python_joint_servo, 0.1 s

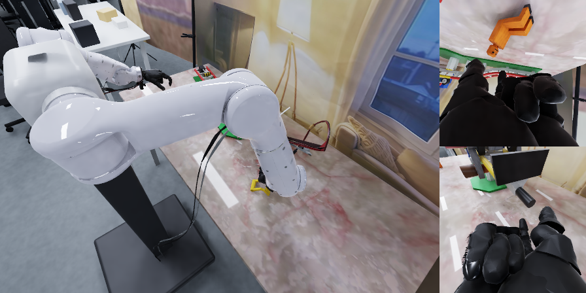R joints 9 -71 -100 -74 -160 27 28, 527 -278 92, 95 29 -14, 27 -47 84, 31, tips -17 -130 180, -15 -173 183, -18 -134 104, -4 -136 98, 14 -135 95. L joints 105 -15 -64 -75 12 -19 32, 413 477 105, 33 -77 -54, 93 38 2, 36, tips 4 130 197, 7 177 185, 1 131 108, 14 131 99, 30 132 94. Camera 39 -550 773, 39 54 -75, 81 -59 0
right.servo_j([0.156, -1.237, -1.742, -1.289, -2.792, 0.473, 0.489])
right.gripper.move(0.031)
right.move_thumb(-0.017, -0.130, 0.180)
right.move_index(-0.015, -0.173, 0.183)
right.move_middle(-0.018, -0.134, 0.104)
right.move_ring(-0.004, -0.136, 0.098)
right.move_little(0.014, -0.135, 0.095)
left.servo_j([1.836, -0.254, -1.124, -1.316, 0.210, -0.328, 0.566])
left.gripper.move(0.036)
left.move_thumb(0.004, 0.130, 0.197)
left.move_index(0.007, 0.177, 0.185)
left.move_middle(0.001, 0.131, 0.108)
left.move_ring(0.014, 0.131, 0.099)
left.move_little(0.030, 0.132, 0.094)

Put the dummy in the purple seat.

right.gripper.move(0.034)
left.servo_j([1.832, -0.254, -1.120, -1.279, 0.226, -0.357, 0.564])
left.gripper.move(0.038)
left.move_thumb(0.005, 0.129, 0.197)
